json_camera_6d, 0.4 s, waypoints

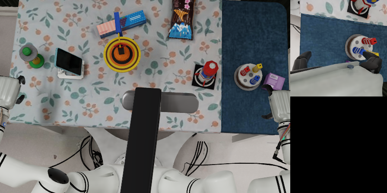R 432 16 1288, -29 -6 96, -3 -100 -7, 96, tips -2 45 130, -2 157 137, -12 91 82, -30 90 78, -49 95 76. L -447 -26 1296, 30 -3 95, 11 -99 -7, 38, tips 16 67 134, 18 126 141, 22 87 83, 39 88 76, 57 95 71. Camera 1449, 0 -20 -98
{"right": {"position": [0.432, 0.016, 1.288], "rotation": [-0.956, 0.045, -0.289, -0.026, -0.997, -0.068], "gripper": 0.096, "thumb": [-0.002, 0.045, 0.130], "index": [-0.002, 0.157, 0.137], "middle": [-0.012, 0.091, 0.082], "ring": [-0.030, 0.090, 0.078], "little": [-0.049, 0.095, 0.076]}, "left": {"position": [-0.447, -0.026, 1.296], "rotation": [-0.946, -0.126, 0.299, 0.112, -0.992, -0.066], "gripper": 0.038, "thumb": [0.016, 0.067, 0.134], "index": [0.018, 0.126, 0.141], "middle": [0.022, 0.087, 0.083], "ring": [0.039, 0.088, 0.076], "little": [0.057, 0.095, 0.071]}}

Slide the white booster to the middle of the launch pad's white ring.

{"done": true}
